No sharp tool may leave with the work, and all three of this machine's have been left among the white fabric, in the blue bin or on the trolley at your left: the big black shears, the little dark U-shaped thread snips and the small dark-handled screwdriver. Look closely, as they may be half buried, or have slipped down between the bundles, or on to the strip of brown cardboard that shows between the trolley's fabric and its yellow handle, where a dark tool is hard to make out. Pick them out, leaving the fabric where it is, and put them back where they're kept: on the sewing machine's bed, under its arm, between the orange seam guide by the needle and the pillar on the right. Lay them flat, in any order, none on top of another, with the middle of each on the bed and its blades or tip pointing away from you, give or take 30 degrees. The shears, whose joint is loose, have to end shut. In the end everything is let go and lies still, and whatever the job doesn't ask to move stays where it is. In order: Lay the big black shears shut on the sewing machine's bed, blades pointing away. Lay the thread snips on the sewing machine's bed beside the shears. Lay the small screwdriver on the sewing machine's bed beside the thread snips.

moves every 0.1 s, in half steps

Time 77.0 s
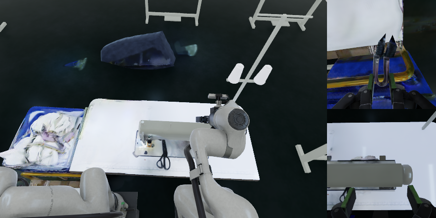C557 R563702365498587549600501502090e552659215 L291807297503597526401500511030e372664263

L494506502
L493506501
L493506501
L493506501
L493506501
L493506501
L493506501
L495502504e497502505
L501490514497504500490e503492516
L512472531494512499490e515476532
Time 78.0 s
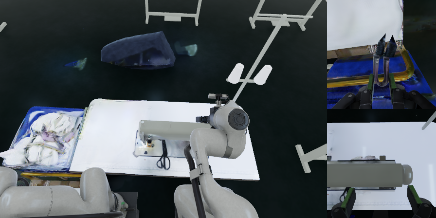C557 R563702365498587549600501502090e552659215 L291808297503596526401500511030e372664263

L527448550490520500490e530456550
L545422566487528500490e551434570
L564394577483532501490e576414582
L586370585481538502490e602396590
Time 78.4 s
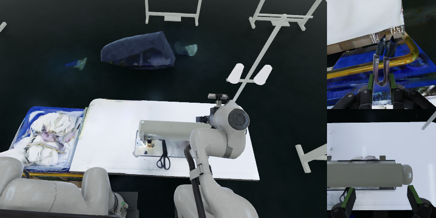C557 R563702365498587549600501502090e552659215 L295800310507597522403501525030e377659272

L609352592481542505490e630386586
L632340594483544504490e657382577
L655332594484546505490e681386560
L676328592488546507490e701392536
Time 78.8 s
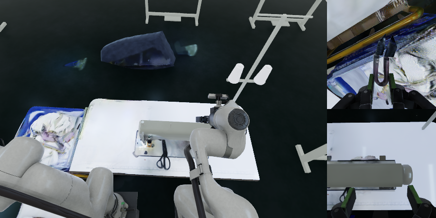C557 R563702365498587549600501502090e552659215 L310778330510599513412503547030e394645284

L698328587493548508490e716404504
L653378547497534505490e666432487
L666382538501534504490e670444459
L687386532504540502490e671458429
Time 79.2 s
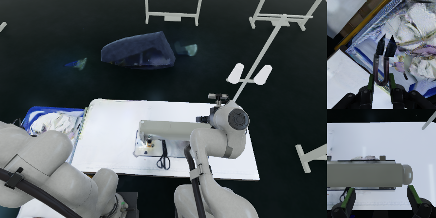C557 R563702365498587549600501502090e552659215 L334758344511599510424502565029e418635285

L725380538509548498490e682470398
L677408522508534501490e642480409
L693410514513538500490e640494377
L712418502516544495490e626510350
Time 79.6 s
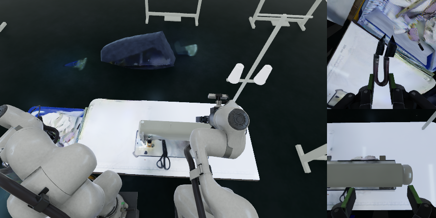C557 R563702365498587549600501502090e552659215 L362743352515598511441500581029e437632273

L747420495520552489490e613530318
L767426481524558486490e593550290
L770436463527562483490e564570272
L761450442529562479490e528590270
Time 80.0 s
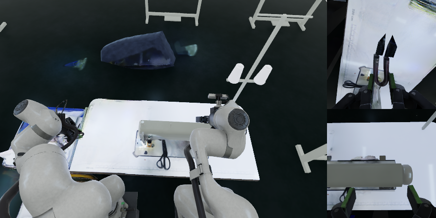C557 R563702365498587549600501502090e552659215 L395732354526596512464498593029e447635253

L746464426530564476490e493606277
L727476416528562475490e463618294
L708486411527562473490e441624317
L687492407523558474490e425624342
